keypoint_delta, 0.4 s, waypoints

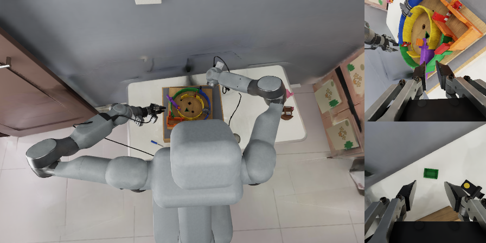R 223 1236 726, 16 87 46, 93 2 -37, 51. L -113 1112 435, 64 67 38, -41 72 -56, 17. Camera 1316, 0 95 31, 100 0 0

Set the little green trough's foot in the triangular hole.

R505558528520497510521494491 L504506502499503497503497502
